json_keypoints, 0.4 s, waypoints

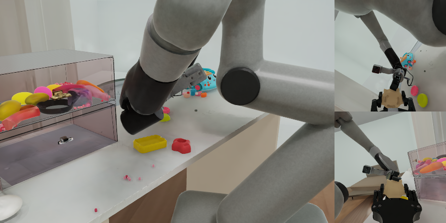R 229 12 161, 0 98 22, 96 5 -26, 59. L 222 25 160, 8 -99 8, -53 -11 -84, 55. Camera -4 907 380, 21 -92 -33, -97 -22 0
{"right": {"points": [228.3, -105.1, 135.4, 190.8, 10.0, 171.5, 266.8, 14.1, 151.1]}, "left": {"points": [212.7, 144.5, 150.2, 201.9, 21.1, 128.5, 242.0, 29.4, 191.7]}}

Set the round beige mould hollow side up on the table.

{"right": {"points": [227.8, -105.4, 135.2, 185.1, 9.4, 172.6, 271.4, 14.2, 149.5]}, "left": {"points": [212.1, 144.8, 149.5, 205.4, 22.2, 134.2, 237.4, 28.9, 184.5]}}
